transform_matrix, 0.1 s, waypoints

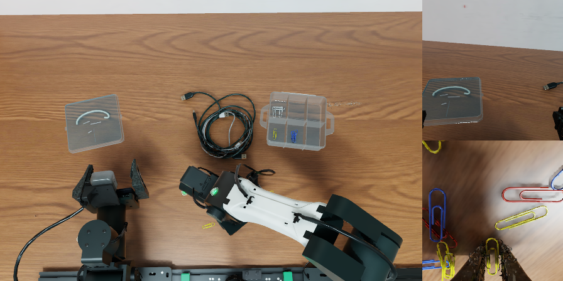R 160 22 16, -2 -1 -100, -78 -62 2, 7. L 240 270 166, 99 11 -13, 12 -99 2, 86. Camera 41 30 897, 34 3 -94, 1 -100 -3
right matrix: 0.620 -0.784 -0.020 0.160 -0.785 -0.620 -0.010 0.022 -0.005 0.022 -1.000 0.016; gripper: 0.007
left matrix: 0.127 0.116 0.985 0.240 0.038 -0.993 0.112 0.270 0.991 0.023 -0.130 0.166; gripper: 0.086

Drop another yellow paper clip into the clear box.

right matrix: 0.620 -0.784 0.011 0.165 -0.784 -0.620 0.025 0.028 -0.013 -0.024 -1.000 0.042; gripper: 0.000
left matrix: 0.126 0.115 0.985 0.240 0.038 -0.993 0.111 0.270 0.991 0.023 -0.129 0.166
